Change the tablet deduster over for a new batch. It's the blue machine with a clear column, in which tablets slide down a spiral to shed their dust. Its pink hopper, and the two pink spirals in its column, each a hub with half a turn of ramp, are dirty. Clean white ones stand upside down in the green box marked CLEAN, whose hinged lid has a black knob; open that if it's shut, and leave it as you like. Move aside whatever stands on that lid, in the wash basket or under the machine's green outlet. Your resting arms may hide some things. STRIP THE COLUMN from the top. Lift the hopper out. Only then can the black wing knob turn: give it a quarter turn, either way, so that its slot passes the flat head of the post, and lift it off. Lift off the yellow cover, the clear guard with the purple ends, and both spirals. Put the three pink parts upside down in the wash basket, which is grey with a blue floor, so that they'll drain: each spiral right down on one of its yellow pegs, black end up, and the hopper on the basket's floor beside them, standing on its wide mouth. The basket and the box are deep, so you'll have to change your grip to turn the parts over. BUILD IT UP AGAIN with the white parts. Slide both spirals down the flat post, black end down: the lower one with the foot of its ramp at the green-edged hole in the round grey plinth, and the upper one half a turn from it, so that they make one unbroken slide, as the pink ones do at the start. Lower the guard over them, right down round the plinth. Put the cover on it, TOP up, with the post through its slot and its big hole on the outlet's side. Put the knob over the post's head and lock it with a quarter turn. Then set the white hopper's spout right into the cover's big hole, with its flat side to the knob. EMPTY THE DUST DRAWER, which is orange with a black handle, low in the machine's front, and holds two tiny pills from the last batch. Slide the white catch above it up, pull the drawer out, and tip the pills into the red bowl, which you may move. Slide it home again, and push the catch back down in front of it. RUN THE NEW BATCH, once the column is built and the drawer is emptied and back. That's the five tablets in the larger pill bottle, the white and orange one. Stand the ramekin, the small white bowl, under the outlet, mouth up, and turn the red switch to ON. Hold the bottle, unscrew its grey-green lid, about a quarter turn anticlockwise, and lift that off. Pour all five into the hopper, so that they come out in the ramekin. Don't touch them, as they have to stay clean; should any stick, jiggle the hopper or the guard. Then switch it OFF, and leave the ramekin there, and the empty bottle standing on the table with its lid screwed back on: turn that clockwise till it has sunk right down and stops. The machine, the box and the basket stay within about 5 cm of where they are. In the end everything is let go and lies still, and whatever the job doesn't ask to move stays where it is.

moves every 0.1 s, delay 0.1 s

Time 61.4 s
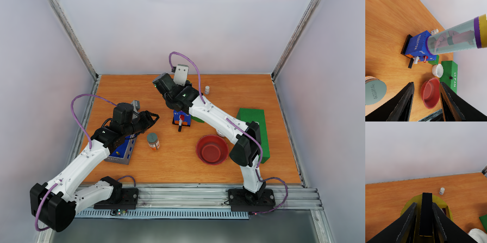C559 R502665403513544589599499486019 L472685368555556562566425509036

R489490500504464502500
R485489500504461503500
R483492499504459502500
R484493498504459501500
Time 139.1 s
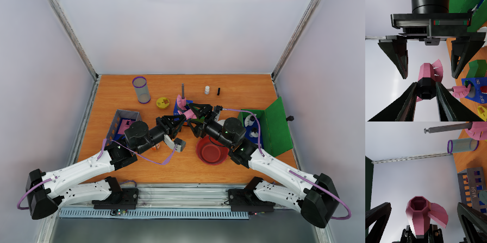C559 R507663361423502563494599489091 L502660352578513562492599490027

R525513486499503493500 L447530512467482503500
R549522485504511482494 L444531503459478501500
R568536487507519472494 L443529501456473499500
R569549502509527460489 L442533503455469497500
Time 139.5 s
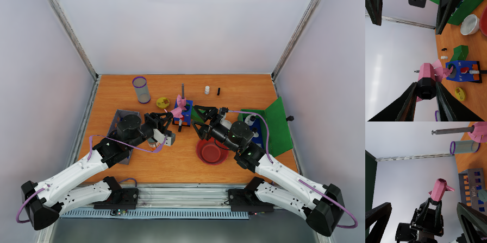C559 R514659356424500565496600496088 L489665357567530568493594466027

R563559514509531453489 L442538501454467497500
R543562524508532448490 L442540501455465496500
R530564528506531445495 L443539500456463496500
R513558530507529444500 L445538499458462495500
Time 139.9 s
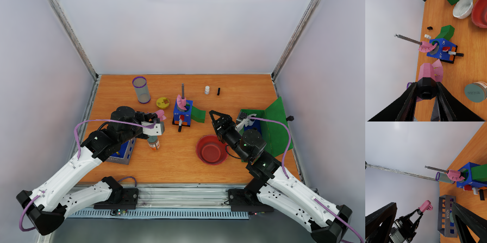C559 R530665358446509584528596508075 L472671361546554570513574434027

R502552533507528444500 L445537497459461494500
R489545537508526444500 L446534496461460493500
R480530539510525447500 L447532495463459493500
R468514541512522451500 L451531493464459492500
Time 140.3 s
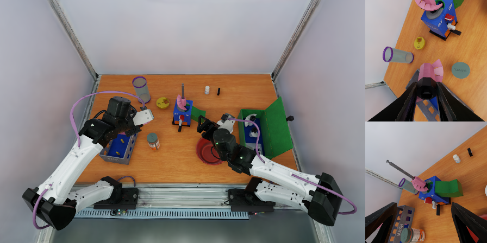C559 R525685367474530592576565501074 L455679364523576561545548424027

R460507541512520454500 L453530491465459491500
R455504540511518458500 L454529491466458491500
R453507538509517460500 L454527490467458491500
R462506530507514468500 L456526491469458492500
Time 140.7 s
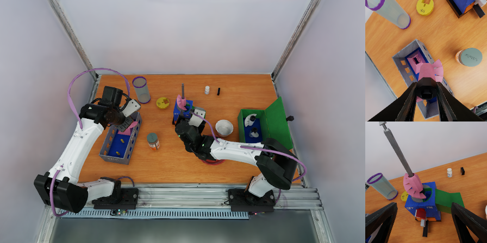C559 R507692380499528596596526494074 L440687367506590542576523440027

R472505522505512475500 L457525491470457492500
R492501510503509484500 L465526491474463493500
R503497503502507489500 L472526491479469494500
R510499498501506492500 L485528489485480495500
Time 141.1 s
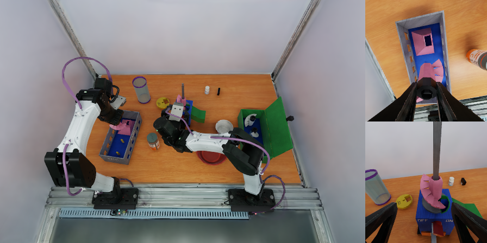C559 R495694388510522597599507488074 L425694370498598520595508471027

R510501497500505493500 L494528490490488496500
R509501497500504494500 L500530489493494497500
R508502497500503494500 L502536489494496497500
R506502498500503495500 L502538488494497497500
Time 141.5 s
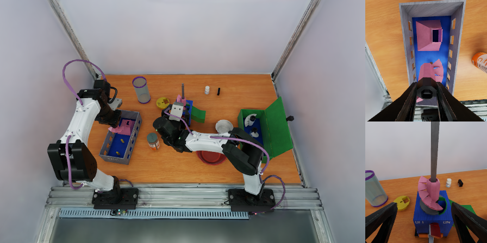C559 R496693388513521597599505486074 L422701370497599514598505481027

R505502498499502496500 L502537488494498497500
R504503499499501497500 L502526490495498498500
R502502500 L502517491495498498500
L502510492496498498500
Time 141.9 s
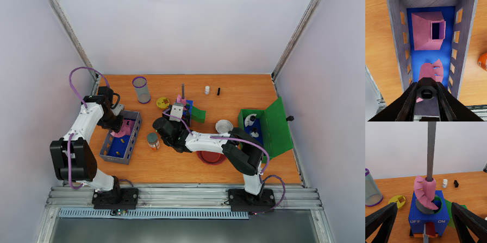C559 R497693387516520597599500484074 L422709369498599512598505482027

L502509490495498498500
L502509488494498498500
L502509487494498498500
L502508487494498498500
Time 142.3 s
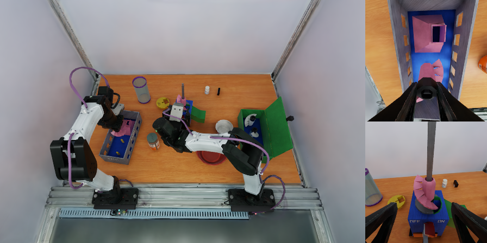C559 R497694387516520597599500484074 L422710369498599513598505482027

L502506489495499498500
L501503492496499499500
L500501494
L499501496
